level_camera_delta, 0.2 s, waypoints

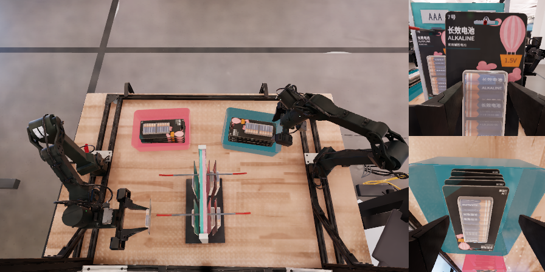R 272 910 455, -33 94 10, -16 5 -99, 79. L -195 795 94, 100 -2 2, 2 -1 -100, 50. Camera 1026, -1 91 42, 100 1 0

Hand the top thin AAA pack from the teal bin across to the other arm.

R501501506497504499501 L504500499501502501459
